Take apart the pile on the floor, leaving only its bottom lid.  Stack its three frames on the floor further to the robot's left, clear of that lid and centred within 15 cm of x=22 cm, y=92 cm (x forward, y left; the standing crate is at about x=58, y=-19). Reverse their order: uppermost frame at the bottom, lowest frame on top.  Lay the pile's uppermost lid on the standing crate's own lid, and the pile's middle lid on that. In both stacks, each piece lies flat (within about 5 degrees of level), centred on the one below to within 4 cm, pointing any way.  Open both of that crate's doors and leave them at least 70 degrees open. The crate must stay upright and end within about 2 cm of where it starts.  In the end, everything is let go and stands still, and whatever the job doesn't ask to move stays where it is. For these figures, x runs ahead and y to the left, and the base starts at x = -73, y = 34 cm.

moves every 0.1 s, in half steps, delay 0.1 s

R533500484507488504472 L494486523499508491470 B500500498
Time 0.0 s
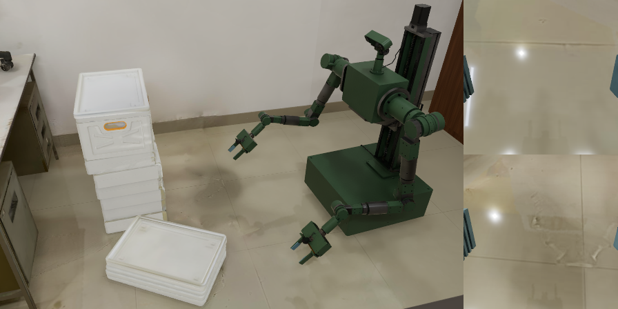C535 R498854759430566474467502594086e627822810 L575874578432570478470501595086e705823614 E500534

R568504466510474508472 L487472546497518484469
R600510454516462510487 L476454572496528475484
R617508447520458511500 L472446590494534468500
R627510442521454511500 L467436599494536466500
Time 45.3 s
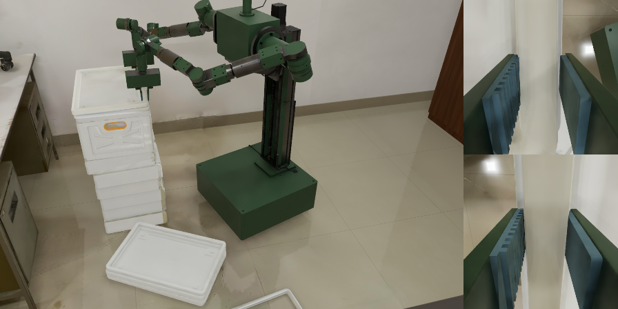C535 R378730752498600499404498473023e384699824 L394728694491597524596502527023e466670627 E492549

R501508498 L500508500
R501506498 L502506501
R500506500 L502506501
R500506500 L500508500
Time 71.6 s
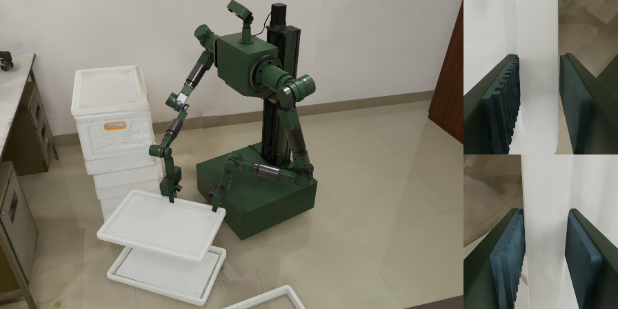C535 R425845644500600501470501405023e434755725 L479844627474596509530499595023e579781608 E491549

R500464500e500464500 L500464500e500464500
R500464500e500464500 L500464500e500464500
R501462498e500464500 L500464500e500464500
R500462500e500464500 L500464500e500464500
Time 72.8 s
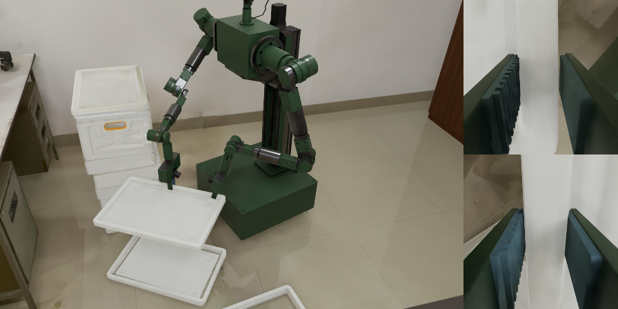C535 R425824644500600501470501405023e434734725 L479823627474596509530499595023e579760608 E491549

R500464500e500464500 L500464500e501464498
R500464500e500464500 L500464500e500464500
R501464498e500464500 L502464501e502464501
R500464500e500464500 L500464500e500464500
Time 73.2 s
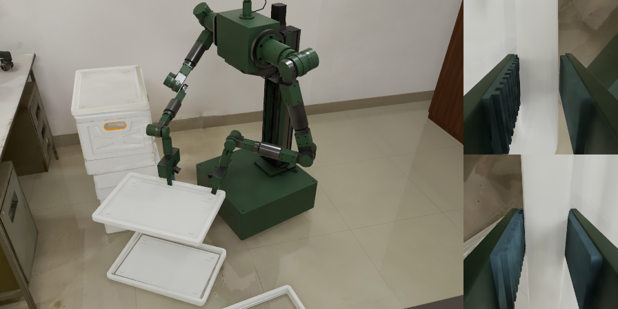C535 R424817644500600501470501405023e434727725 L479816627474596509530499595023e579753608 E491549

R500464500e500464500 L500464500e500464500
R500464500e500466500 L500464500e500466500
R500478500e500480500 L500480500e500480500
R500492500e500492500 L500494500e500492500
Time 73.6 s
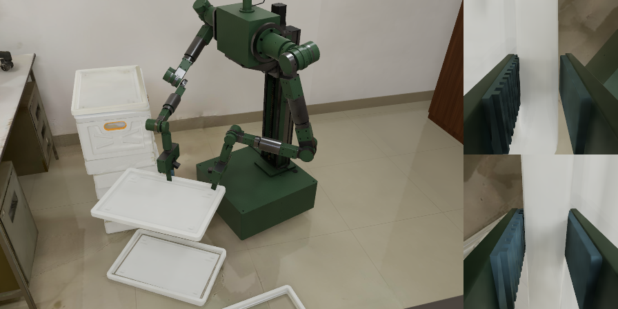C535 R424811644500600501470501405023e434721725 L479809627474596509530499595023e579747608 E491549

Re500498500 Le502498501
Re500498500 Le502498501
Re500498500 Le500498500
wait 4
R502468494500504500490 L500468491499504502490
R504438491497506501490 L500438480497506501490
R505406485495510502490 L497406466495510502490
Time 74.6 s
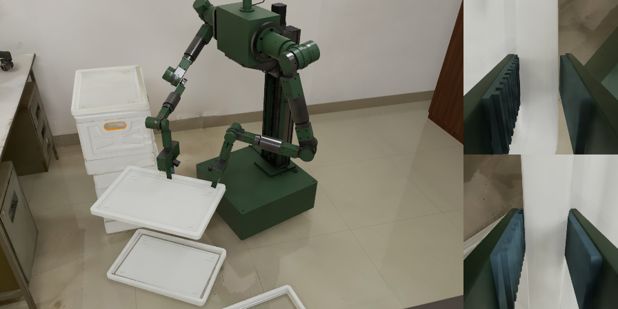C535 R425806644499600501469500405023e433720725 L479805626474596509531500595023e579746606 E491549

R505386485497512503490 L496386459497512503490
R504374480497512503490 L495374456497514503490
R504372480495512502490 L493372456495514502490
R505372478495514502490 L493372456495514502490
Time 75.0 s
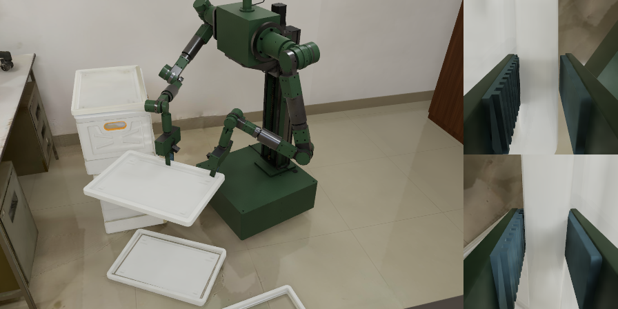C535 R426782640498600498460497408023e429717724 L478781618474596509540503592023e572743596 E491549

R505372478497512503490 L491370455497514503490
R504370476495512502490 L491370455496514505490
R504370476495512502490 L489370454496514505490
R504370476495514502490 L489370456495514502490
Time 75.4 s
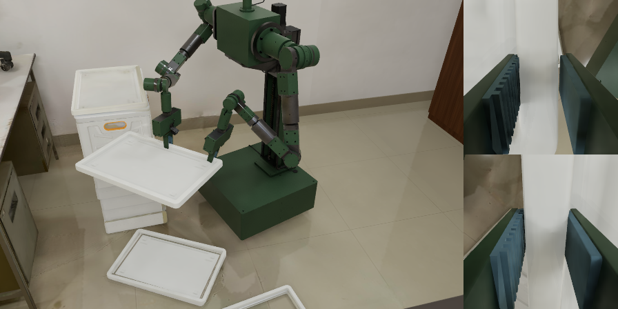C535 R427755636496600495452494413023e426708718 L477755609473596509548506587023e558737583 E491549

R504370476495514502490 L489370456495514502490e415418404
R502372481497514503490e508438457 L483368458496514505490e423396392
R502370486497514503490e509436460 L483368460494516504490
R486392531495518502490 L461390500495520502490
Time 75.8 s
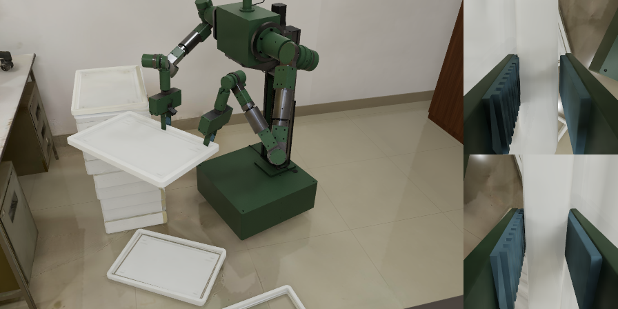C535 R428729632494600493443491418023e425697711 L475728600472596509557509582023e540721566 E491549

R470414574497522503490 L439412541497524503490e397404462
R456458605499522502490 L430452576499520502490e408420482
R451488618498520499490 L426482590499520502490
R449502626501518498490 L426496601500520500490
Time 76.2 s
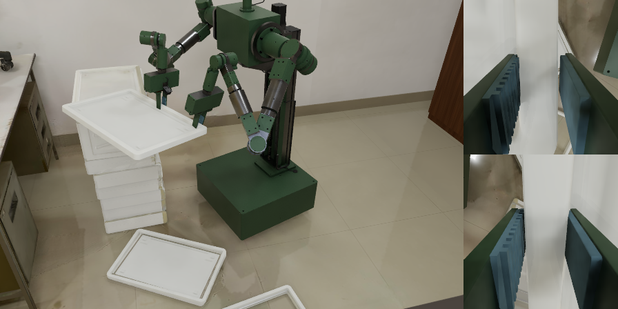C535 R421714648491599492432488428023e417695715 L463714609473596511568511572023e520705561 E491549

R448502625500518500490 L422496604499518502490e413458534
R442502628500518500490 L420498605500518500490e418456538
R448504626500520500490 L421498601500520500490
R445506627501520498490 L420500605503520499490
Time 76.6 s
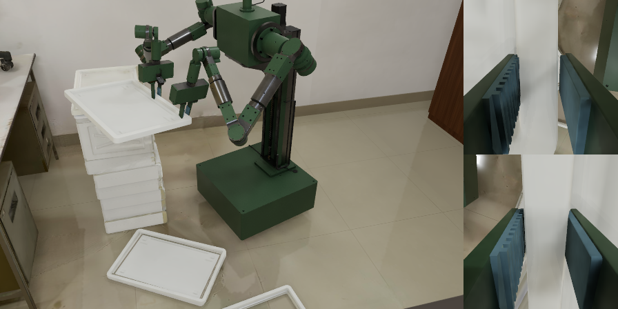C535 R411715675491599493422489438023e395696737 L447714630475596514578511562023e502699571 E491549

R443506626501518498490 L417502606503518499490
R444508624501518498490 L416502607501518498490
R446510625502518496490 L416504607502518496490e432492612
R445512622502520494490 L414506607502518496490e439494620
